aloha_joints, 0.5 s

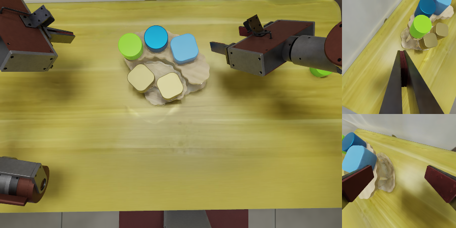R joints 15 98 -57 -79 23 2 138, 576 -80 145, 36 54 -76, 52 -79 -32, 83. L joints -124 -91 100 -105 -34 116 21, 558 276 201, 18 -47 -86, -81 -57 14, 0. Camera 377 50 742, 4 1 -100, 1 -100 -1
[-2.160, -1.591, 1.751, -1.828, -0.600, 2.031, 0.366, 0.00, 0.254, 1.707, -0.994, -1.371, 0.397, 0.033, 2.416, 0.99]

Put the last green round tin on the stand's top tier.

[-2.160, -1.591, 1.751, -1.828, -0.600, 2.031, 0.366, 0.00, 0.241, 1.685, -1.163, -1.524, 0.882, 0.421, 2.389, 1.00]
